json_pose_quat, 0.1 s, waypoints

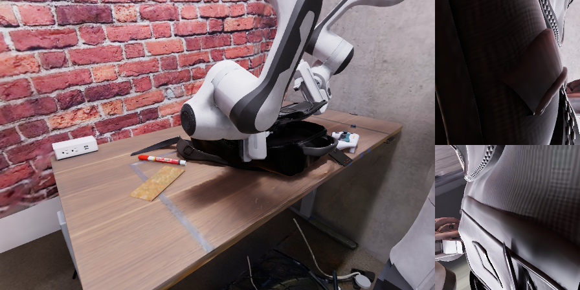R 458 -20 209, -23 90 -36, -36 -42 -83, 78. L 432 198 169, -1 -97 -23, 34 -22 92, 28. Camera 36 715 377, 71 -58 -40, -63 -77 0
{"right": {"position": [0.458, -0.020, 0.209], "rotation": [0.529, -0.820, 0.092, 0.199], "gripper": 0.078}, "left": {"position": [0.432, 0.198, 0.169], "rotation": [0.610, 0.774, 0.131, -0.108], "gripper": 0.028}}

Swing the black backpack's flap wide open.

{"right": {"position": [0.458, -0.022, 0.209], "rotation": [0.523, -0.821, 0.093, 0.207]}, "left": {"position": [0.432, 0.199, 0.169], "rotation": [0.610, 0.775, 0.130, -0.105], "gripper": 0.035}}
